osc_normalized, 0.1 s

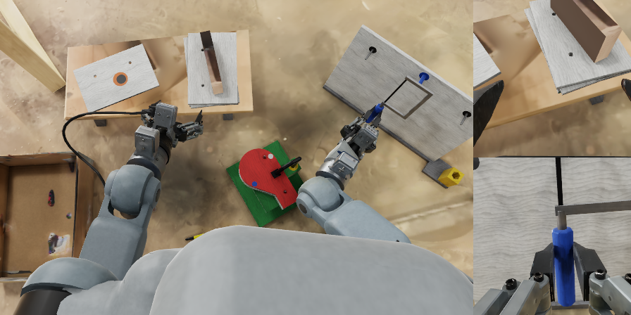R 469 -281 156, 84 -50 -23, -52 -86 -2, 18. L 412 208 215, 79 -13 -60, -14 -99 2, 101. Camera 103 41 1190, 20 2 -98, 11 -99 0

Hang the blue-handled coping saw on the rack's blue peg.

[-0.001, -0.004, -0.001, 0.000, 0.000, 0.000, 1.00, 0.000, 0.000, 0.000, 0.000, 0.000, 0.000, -1.00]
